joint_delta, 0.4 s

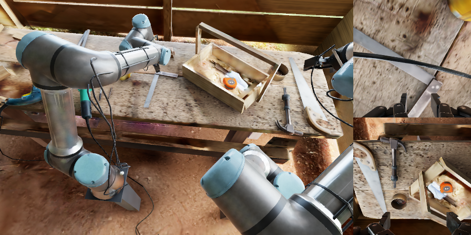R joints 45 -126 109 -96 -69 -41, 381 -423 431, 50 0 -86, 0 100 -1, 88. L joints 68 -65 96 -128 -97 43, 637 218 100, 7 -16 -98, 90 43 -1, 41. Camera -180 44 963, 50 3 -86, 9 -100 2

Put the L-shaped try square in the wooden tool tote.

L503544450526485645513
